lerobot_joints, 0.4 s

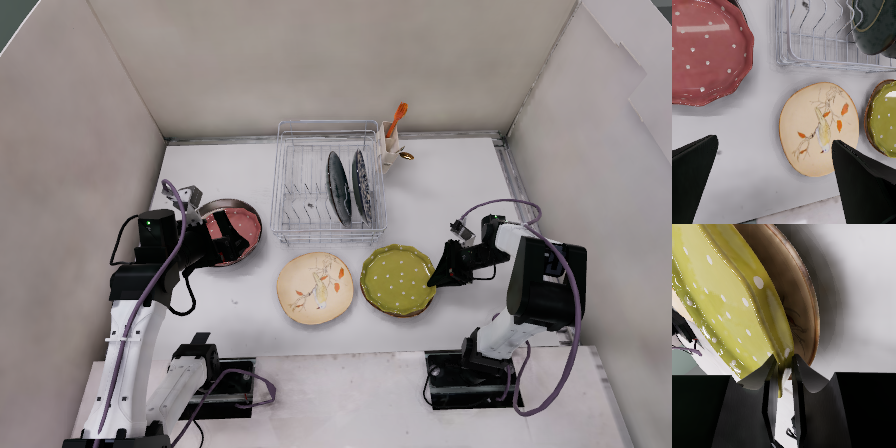R joints -14 93 44 -45 -41 -5, 212 -247 47, 11 64 -76, -14 -74 -65, 11. L joints -2 47 53 -45 17 -15, 236 242 234, 73 -31 -61, -7 -92 39, 90. Camera -163 12 968, 52 -1 -86, -3 -100 -1
{"right_j1.pos": -14.1, "right_j2.pos": 92.9, "right_j3.pos": 43.8, "right_j4.pos": -44.7, "right_j5.pos": -40.8, "right_j6.pos": -5.3, "right_grip.pos": 12, "left_j1.pos": -1.9, "left_j2.pos": 47.0, "left_j3.pos": 53.2, "left_j4.pos": -45.5, "left_j5.pos": 16.6, "left_j6.pos": -15.4, "left_grip.pos": 100}

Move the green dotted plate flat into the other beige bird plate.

{"right_j1.pos": -14.2, "right_j2.pos": 92.9, "right_j3.pos": 43.7, "right_j4.pos": -44.4, "right_j5.pos": -41.0, "right_j6.pos": -5.1, "right_grip.pos": 0, "left_j1.pos": -1.9, "left_j2.pos": 47.0, "left_j3.pos": 53.2, "left_j4.pos": -45.5, "left_j5.pos": 16.6, "left_j6.pos": -15.4, "left_grip.pos": 96}
